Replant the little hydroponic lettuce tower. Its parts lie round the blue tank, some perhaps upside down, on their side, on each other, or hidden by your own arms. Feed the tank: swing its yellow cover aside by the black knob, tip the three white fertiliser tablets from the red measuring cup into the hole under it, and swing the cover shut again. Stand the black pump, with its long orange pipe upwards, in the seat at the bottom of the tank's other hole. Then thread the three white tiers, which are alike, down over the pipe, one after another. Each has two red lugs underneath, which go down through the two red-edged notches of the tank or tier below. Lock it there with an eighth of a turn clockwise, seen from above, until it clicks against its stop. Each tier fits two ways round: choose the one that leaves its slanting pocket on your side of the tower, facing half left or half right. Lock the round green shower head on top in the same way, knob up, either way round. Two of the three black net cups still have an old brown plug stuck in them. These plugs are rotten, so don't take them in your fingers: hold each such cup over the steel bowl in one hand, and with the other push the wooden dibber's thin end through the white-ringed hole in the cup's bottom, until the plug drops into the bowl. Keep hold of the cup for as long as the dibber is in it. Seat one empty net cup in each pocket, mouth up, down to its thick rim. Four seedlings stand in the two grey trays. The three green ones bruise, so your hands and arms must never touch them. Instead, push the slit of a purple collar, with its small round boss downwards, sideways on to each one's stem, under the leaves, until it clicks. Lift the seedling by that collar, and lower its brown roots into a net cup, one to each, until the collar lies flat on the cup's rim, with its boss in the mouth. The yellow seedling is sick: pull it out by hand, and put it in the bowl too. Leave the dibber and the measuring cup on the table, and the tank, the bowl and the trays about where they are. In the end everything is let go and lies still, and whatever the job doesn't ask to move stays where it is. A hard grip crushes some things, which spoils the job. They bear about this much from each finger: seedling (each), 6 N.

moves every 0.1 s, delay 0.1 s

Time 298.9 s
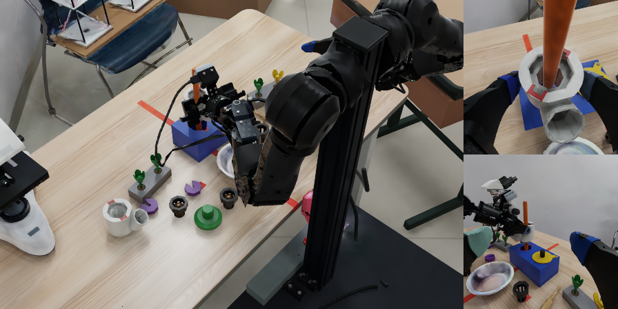C549 R538724524403474501501499600090e619694497 L482743513453544577585499553064e516716421

L500510500
L501510500
L501510500
L500510500e495499501
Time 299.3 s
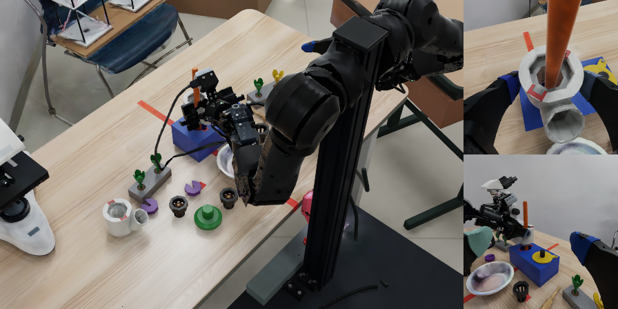C549 R538724524403474501501499600090e619694497 L482746513453544576585500553064e516716421

L501508500e494498500
L500503500
L497500500
L498500500
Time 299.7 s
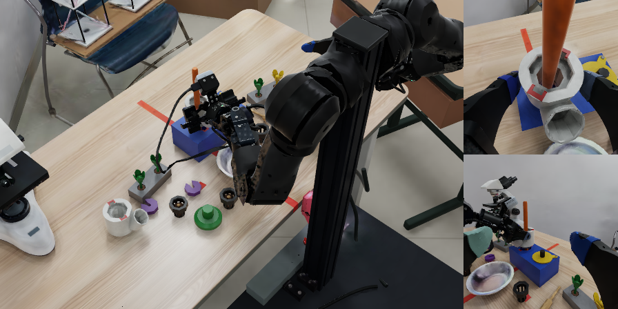C549 R538724524403474501501499600090e619694497 L483748513454544577585499552064e516716421

hold
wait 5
L499502499500499500490
L499505498500499501490
L500506499
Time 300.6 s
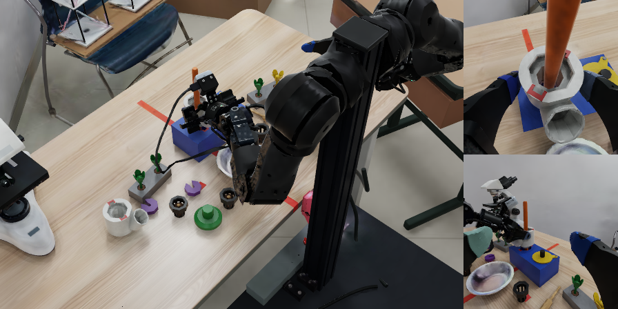C549 R538724524403474501501499600090e619694497 L482748513453544577585499553064e515716421

L501507499
L502506500
L502505501
L502505500
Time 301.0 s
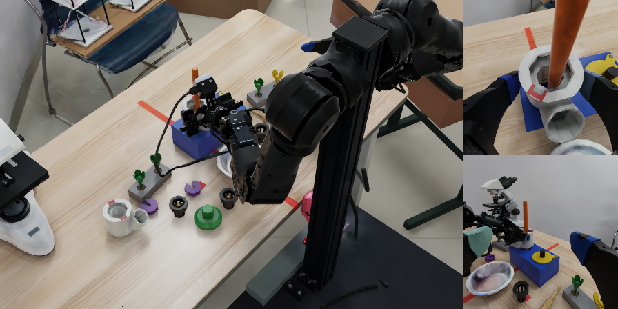C549 R538724524403474501501499600090e619694497 L481750512452543576584500554064e515716421

L502507500
L501508500
L502509499
L502510498e495499500
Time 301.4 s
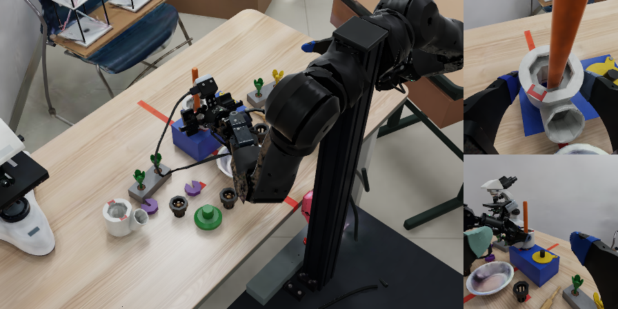C549 R538724524403474501501499600090e619694497 L481750513451541577584500554064e515716422

L502511498498500498490e495499500
L503511497497500498490
L502510496497500498490
L503510496497500498490
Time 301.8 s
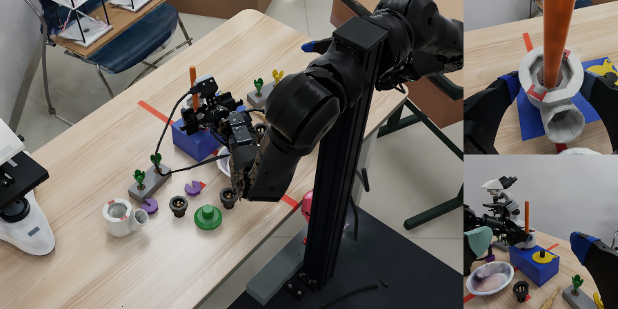C549 R538724524403474501501499600090e619694497 L481750514451540578585500553064e514715423

L503510496497500498490
L503510495497500497490
L503510495497500497490
L502509495497500498490
L500500500500500500490
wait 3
L500495499
L499490498
